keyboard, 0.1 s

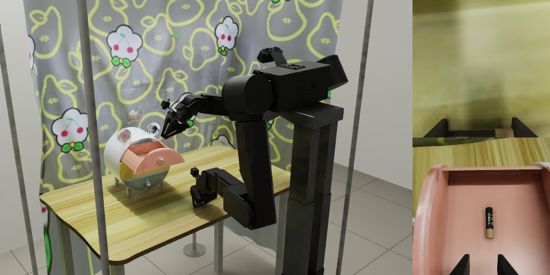R -163 606 1686, -64 67 -39, -53 -1 85, 19. L -27 864 1610, -27 87 41, 83 0 55, 43. Camera 878, 0 34 94, 100 0 0

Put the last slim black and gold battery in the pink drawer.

R> d4 r1 w3 z3 L> r5 x9
